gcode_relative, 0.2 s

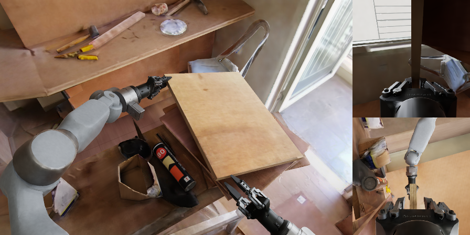R 377 -114 141, 79 60 12, 8 -29 95, 41. L 815 22 145, 61 -75 -27, -8 28 -96, 17. Camera 88 78 869, 60 -7 -80, -11 -99 0

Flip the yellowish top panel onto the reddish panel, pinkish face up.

T1 G91 G1 X5.0 Y4.2 Z0.3 A0.2 B0.0 C0.0 S40.6
T2 G91 G1 X0.0 Y0.0 Z0.0 A0.0 B0.0 C0.0 S6.2
